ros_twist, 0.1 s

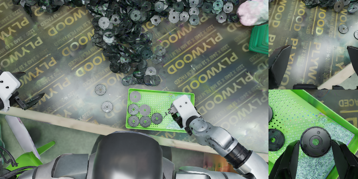R 181 -149 66, 40 30 -87, 60 -80 0, 42. L 197 319 199, 55 -45 -70, -64 -77 0, 81. Camera 147 18 878, 10 0 -99, 11 -99 2

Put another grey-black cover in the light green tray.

right_twist: {linear: {x: 0.018, y: 0.064, z: -0.004}, angular: {x: 0.00, y: 0.00, z: 0.00}}
right_gripper: {position: 0.028}
left_twist: {linear: {x: 0.000, y: 0.000, z: 0.000}, angular: {x: 0.00, y: 0.00, z: 0.00}}
left_gripper: {position: 0.082}
